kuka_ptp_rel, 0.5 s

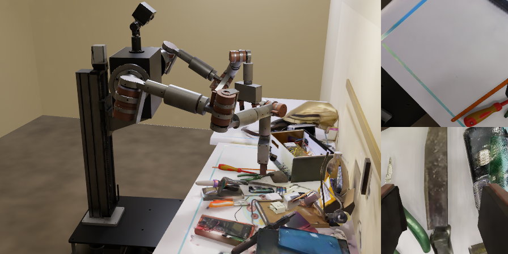R joints -14 63 14 -64 75 89 55, 667 -256 82, 3 0 -100, -13 -99 -1, 41. L joints -151 -93 141 -85 -50 119 -123, 601 117 219, 4 0 -100, 71 -70 3, 72. Torso joints 465. Base. Camera 529 -1907 869, -10 93 -34, 99 11 0

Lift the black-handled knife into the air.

R: PTP_REL {A1 -1.29, A2 2.40, A3 1.18, A4 2.55, A5 -0.30, A6 0.93, A7 0.50}
R: GRIP(40.6)
L: GRIP(72.0)
SET_base({forward 0.0, left 0.0, turn_left 0.06})
